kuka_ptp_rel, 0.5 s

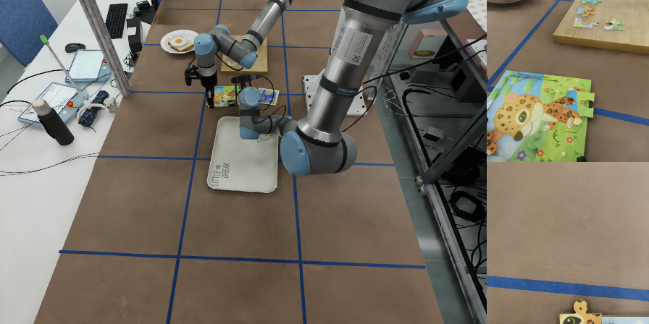R joints 32 -16 36 -70 112 62, 563 75 18, 0 0 -100, 9 -100 0, 52. L joints -27 -120 -70 -169 -106 -10, 432 75 19, 18 -68 -72, -97 -25 -1, 0. Camera 375 1115 984, 3 -59 -81, -100 -3 -1

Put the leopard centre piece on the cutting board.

R: PTP_REL {A1 -0.04, A2 0.10, A3 -0.20, A4 0.11, A5 -0.02, A6 0.03}
R: GRIP(52.2)
L: PTP_REL {A1 0.07, A2 0.07, A3 -0.11, A4 0.04, A5 0.07, A6 0.00}
